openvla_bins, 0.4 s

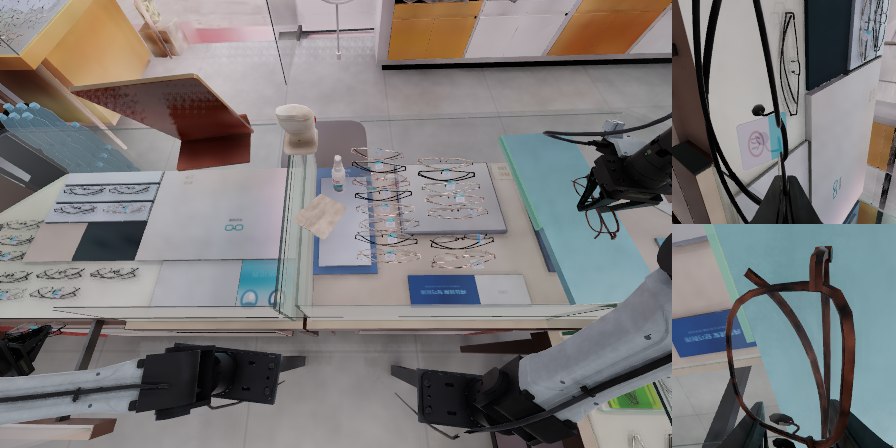R 470 -35 486, 0 49 87, 99 13 -7, 31. L -668 244 607, 4 -38 92, 3 -92 -38, 3. Camera 767, -4 -44 -90

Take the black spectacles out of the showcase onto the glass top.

128 128 127 129 129 127 69 128 129 128 127 127 127 0
